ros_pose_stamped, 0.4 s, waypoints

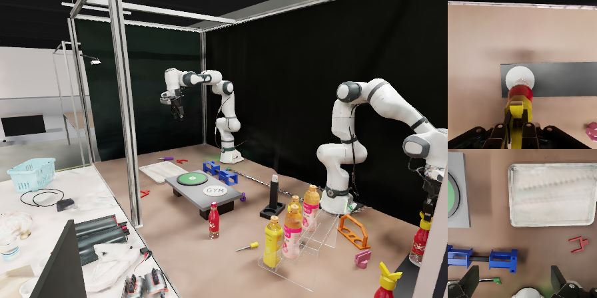R 502 -445 448, -15 -4 -99, 4 -100 3, 87. L 101 972 210, 1 1 -100, 100 6 1, 14. Camera 1284 1222 755, -56 -78 -28, -82 58 0
right_pose: {position: {x: 0.5016, y: -0.4453, z: 0.4482}, orientation: {x: 0.997, y: 0.021, z: -0.077, w: 0.018}}
right_gripper: {position: 0.0874}
left_pose: {position: {x: 0.1013, y: 0.9719, z: 0.2102}, orientation: {x: -0.684, y: -0.729, z: -0.007, w: 0.000}}
left_gripper: {position: 0.0138}

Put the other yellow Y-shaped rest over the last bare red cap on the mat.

right_gripper: {position: 0.0873}
left_pose: {position: {x: 0.1013, y: 0.9710, z: 0.2108}, orientation: {x: -0.686, y: -0.727, z: -0.004, w: -0.002}}
left_gripper: {position: 0.0299}
